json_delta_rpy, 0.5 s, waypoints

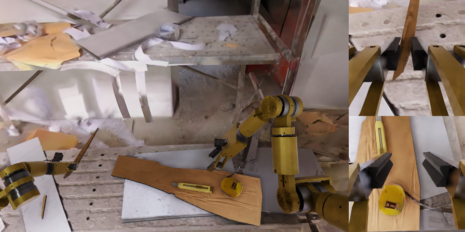R 516 -135 134, 16 35 -92, 97 -23 8, 49. L 557 451 76, 60 -1 -80, -7 -100 -4, 16. Camera -43 3 935, 72 0 -69, -1 -100 -2

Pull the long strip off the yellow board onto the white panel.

{"right": {"rotation": {"roll": 0.0, "pitch": -0.1, "yaw": -0.1}, "grip": 0.55}, "left": {"position": {"x": -18.5, "y": 138.0, "z": -3.5}, "rotation": {"roll": -0.9, "pitch": 0.0, "yaw": 32.4}, "grip": 0.13}}
